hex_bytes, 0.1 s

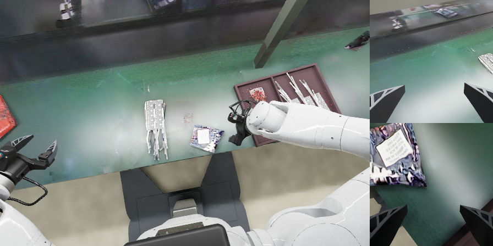R 206 888 207, -19 97 11, 44 -2 90, 75. L -468 723 132, 16 60 78, 98 1 -22, 90. Camera 958, 0 97 26, 100 0 0

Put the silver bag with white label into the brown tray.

8AB77481D82E80878B123800800800800800800000
